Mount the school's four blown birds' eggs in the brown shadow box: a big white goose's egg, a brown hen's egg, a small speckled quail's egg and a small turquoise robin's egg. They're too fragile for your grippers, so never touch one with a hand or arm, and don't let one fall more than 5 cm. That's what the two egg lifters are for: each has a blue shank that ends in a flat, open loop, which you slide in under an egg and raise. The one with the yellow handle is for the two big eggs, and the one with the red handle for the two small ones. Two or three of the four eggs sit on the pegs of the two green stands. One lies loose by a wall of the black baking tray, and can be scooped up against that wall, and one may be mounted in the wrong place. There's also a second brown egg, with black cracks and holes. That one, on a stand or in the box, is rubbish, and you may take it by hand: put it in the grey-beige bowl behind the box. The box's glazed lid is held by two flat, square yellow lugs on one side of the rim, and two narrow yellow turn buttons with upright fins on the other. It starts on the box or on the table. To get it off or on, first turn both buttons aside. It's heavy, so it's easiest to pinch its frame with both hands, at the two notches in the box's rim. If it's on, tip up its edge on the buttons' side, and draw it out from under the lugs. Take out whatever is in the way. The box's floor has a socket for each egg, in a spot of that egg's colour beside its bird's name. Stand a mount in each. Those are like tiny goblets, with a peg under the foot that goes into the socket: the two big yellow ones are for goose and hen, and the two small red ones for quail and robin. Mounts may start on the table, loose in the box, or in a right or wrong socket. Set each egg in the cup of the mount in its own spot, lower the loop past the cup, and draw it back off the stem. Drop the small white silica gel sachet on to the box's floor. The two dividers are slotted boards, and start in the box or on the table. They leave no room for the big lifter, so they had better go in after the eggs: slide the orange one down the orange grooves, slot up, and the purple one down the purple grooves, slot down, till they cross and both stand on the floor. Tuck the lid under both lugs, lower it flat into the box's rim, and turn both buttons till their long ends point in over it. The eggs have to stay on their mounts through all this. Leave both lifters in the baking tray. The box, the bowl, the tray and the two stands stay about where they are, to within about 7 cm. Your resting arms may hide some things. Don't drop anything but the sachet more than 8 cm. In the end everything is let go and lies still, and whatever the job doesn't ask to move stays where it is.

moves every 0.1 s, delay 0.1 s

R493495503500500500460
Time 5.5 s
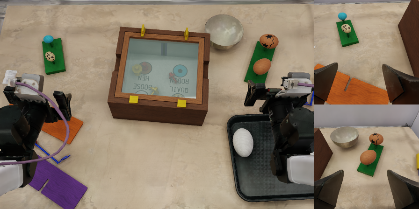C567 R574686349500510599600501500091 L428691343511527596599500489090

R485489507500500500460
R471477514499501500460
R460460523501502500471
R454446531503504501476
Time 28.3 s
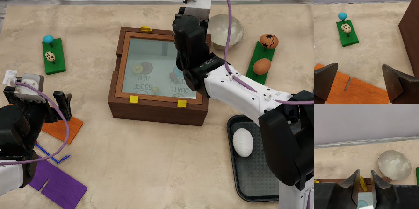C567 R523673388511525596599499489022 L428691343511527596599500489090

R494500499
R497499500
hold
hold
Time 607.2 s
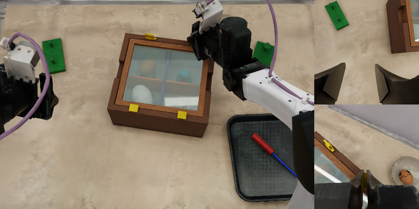C567 R522678379453535581586498551005 L433665329519565573597500474060

R493498496500518503500
R493498496500518503500
R493498496501517503500
R493497497501517503500
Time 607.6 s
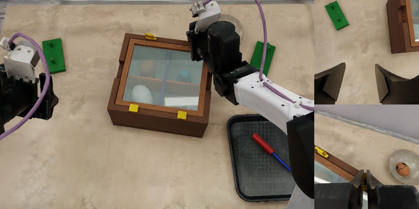C567 R522678379469536588594498534005 L433665329519565573597500474060

R493497498501516503500
R493497499501515503500
R493497499501515503500
R493497500501514503500
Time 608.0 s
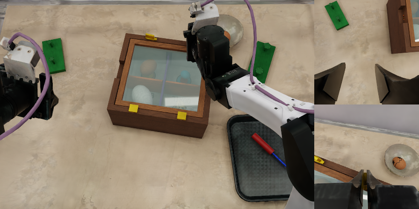C567 R523678379483535592598498519005 L433665329519565573597500474060

R494497500500514503500
R494497500500513502500
R494497500500512502500
R495497500501511502500
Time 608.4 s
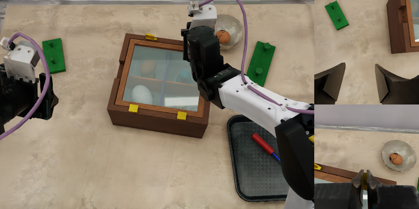C567 R524678379495535594600499505005 L433665329519565573597500474060

R495497500501510502500
R495497500501510502500
R495497500501509501500
R495497500501509501500
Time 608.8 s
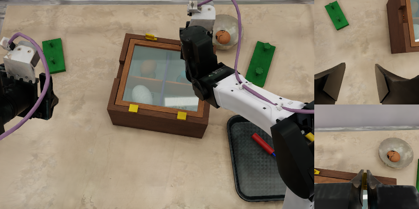C567 R524678379504535594600499496005 L433665329519565573597500474060

R495497500501508501500
R495497500501508501500
R496498500501507501500
R497498499501506501500
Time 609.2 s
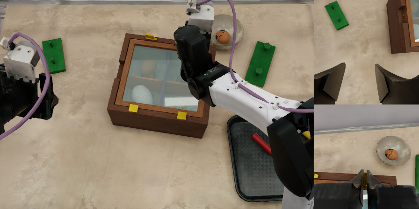C567 R524678379510535593599499489005 L433665329519565573597500474060

R497498499501504501500
R497498499501503500500
R497498499501503500500
R497498499501503500500
R497498499
R497498499
